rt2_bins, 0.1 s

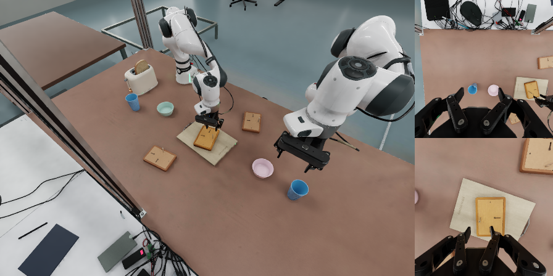R 388 44 134, -2 1 -100, 28 -96 -2, 56. L 587 514 478, 9 -1 -100, 2 -100 1, 89. Camera 1017 493 1056, -48 -37 -80, -60 80 -1

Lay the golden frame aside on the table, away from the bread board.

0 127 130 127 128 128 128 98 128 128 128 128 128 128 0
